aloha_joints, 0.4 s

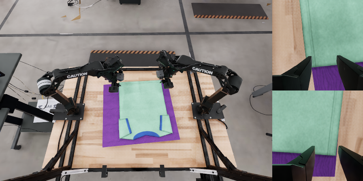R joints -34 92 72 -52 -7 -45, 188 -161 150, 8 32 -94, 97 17 14, 31. L joints 29 93 70 -45 6 33, 168 126 145, 11 -38 -92, -99 6 -14, 31. Camera -253 8 928, 42 0 -91, -1 -100 -1
[0.509, 1.618, 1.228, -0.782, 0.100, 0.574, 0.39, -0.602, 1.599, 1.258, -0.910, -0.119, -0.792, 0.38]

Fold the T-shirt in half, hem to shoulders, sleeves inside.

[0.541, 1.630, 1.239, -0.783, 0.109, 0.564, 0.40, -0.628, 1.622, 1.277, -0.908, -0.121, -0.781, 0.40]
